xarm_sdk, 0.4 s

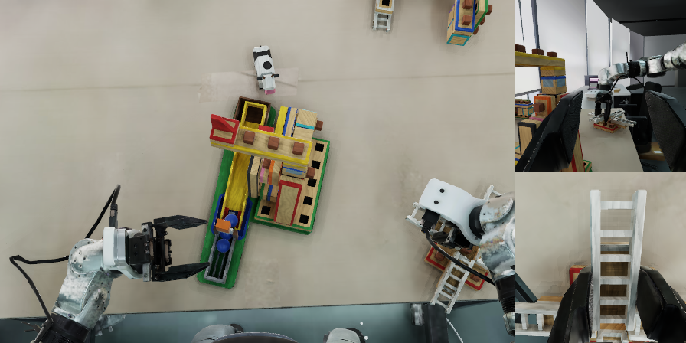R 255 -290 48, 12 27 -96, 85 -52 -4, 31. L 211 77 206, 4 -90 42, -100 -6 -2, 51. Camera 78 5 928, 31 -1 -95, -2 -100 0
right.set_servo_cartesian([255.2, -289.9, 47.9, -177.5, -16.9, 57.6])
right.set_gripper_position(325)
left.set_servo_cartesian([211.0, 77.4, 206.2, -2.6, -64.9, 95.6])
left.set_gripper_position(531)

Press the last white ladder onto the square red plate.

right.set_servo_cartesian([259.4, -296.6, 43.6, -179.0, -16.3, 56.9])
right.set_gripper_position(0)
left.set_servo_cartesian([212.1, 79.7, 206.1, -1.5, -65.5, 95.2])
left.set_gripper_position(533)
